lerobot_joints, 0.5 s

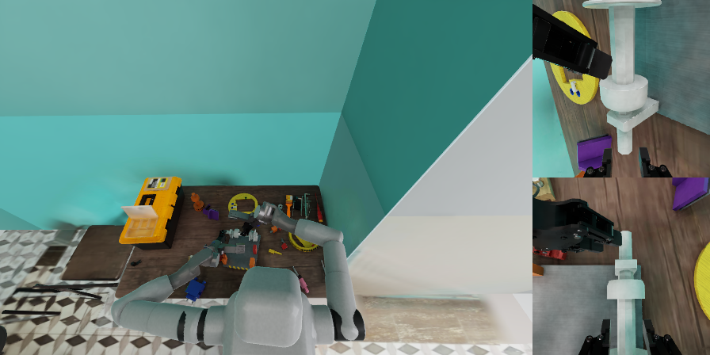R joints 81 8 -93 -71 55 48 30, 453 145 112, 6 49 -87, 99 -14 0, 34. L joints -28 73 58 -127 21 45 -30, 440 252 91, 71 -6 -70, -70 9 -71, 28. Camera -48 -1 1192, 64 1 -77, 0 -100 -1
{"right_j1.pos": 81.1, "right_j2.pos": 8.2, "right_j3.pos": -93.2, "right_j4.pos": -71.3, "right_j5.pos": 55.5, "right_j6.pos": 48.4, "right_j7.pos": 29.9, "right_grip.pos": 48, "left_j1.pos": -28.0, "left_j2.pos": 72.5, "left_j3.pos": 57.7, "left_j4.pos": -127.3, "left_j5.pos": 21.1, "left_j6.pos": 45.3, "left_j7.pos": -29.5, "left_grip.pos": 40}

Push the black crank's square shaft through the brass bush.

{"right_j1.pos": 81.1, "right_j2.pos": 8.2, "right_j3.pos": -93.2, "right_j4.pos": -71.3, "right_j5.pos": 55.5, "right_j6.pos": 48.4, "right_j7.pos": 29.9, "right_grip.pos": 49, "left_j1.pos": -27.5, "left_j2.pos": 82.3, "left_j3.pos": 51.0, "left_j4.pos": -134.5, "left_j5.pos": 3.5, "left_j6.pos": 35.3, "left_j7.pos": -30.4, "left_grip.pos": 32}
